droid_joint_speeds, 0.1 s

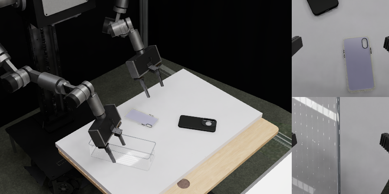R joints 143 -100 -101 -41 9 76 -15, 640 -122 77, 30 17 -94, 49 -87 0, 92. L joints -94 -112 136 -105 35 106 -43, 517 183 160, 43 8 -90, 19 -98 0, 92. Torso joints 621. Base. Camera 1604 -826 1300, -59 52 -62, 66 75 0

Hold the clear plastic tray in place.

[0.00, 0.00, 0.00, 0.01, 0.01, 0.00, 0.00, 0.00, 0.00, 0.00, 0.00, 0.00, 0.00, 0.00, 0.00, 0.00, 0.000, 0.000, 0.000, 0.00]
